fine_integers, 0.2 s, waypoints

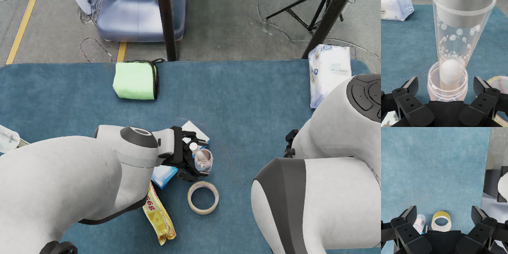R 330 -251 308, -2 -3 -100, -100 -1 2, 85. L 442 -80 82, 0 -82 -58, -100 0 0, 85. Camera 207 -53 880, 39 2 -92, -2 -100 -3
32995,-25092,30799,22070,-21833,110,8499,44205,-7985,8230,16496,-16464,8504,8493

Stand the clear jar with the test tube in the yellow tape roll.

32993,-25092,30796,22070,-21832,109,8500,43959,-7875,8436,16460,-16433,8501,8494
